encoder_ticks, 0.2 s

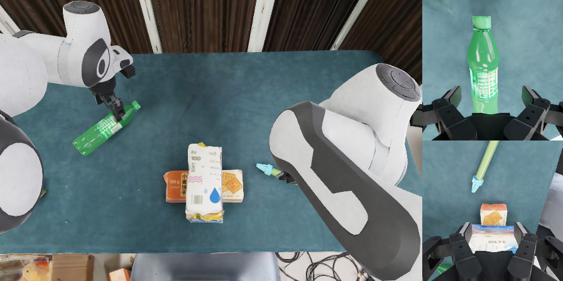R joints -4 -27 9 -157 26 130 30, 366 -170 227, 2 27 -96, -100 -4 -3, 60. L joints 4 23 -2 -113 11 126 -5, 567 302 118, -17 13 -98, -70 -71 3, 85. Camera 128 -20 857, 42 2 -91, 1 -100 -2
2008,1745,2146,258,2346,3528,2385,60,2099,2315,2027,763,2171,3483,1992,85

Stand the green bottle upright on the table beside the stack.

1996,1735,2148,268,2324,3496,2411,60,2081,2333,2041,793,2203,3458,1951,85
